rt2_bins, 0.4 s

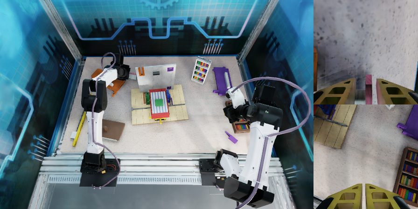R 199 -305 253, 53 23 -82, 42 -91 1, 0. L 593 213 30, 58 -15 -80, 77 -23 60, 20. Camera -152 -7 942, 48 2 -88, 0 -100 -2

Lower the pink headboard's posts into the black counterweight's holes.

0 128 128 128 128 128 128 255 128 127 127 128 128 128 200
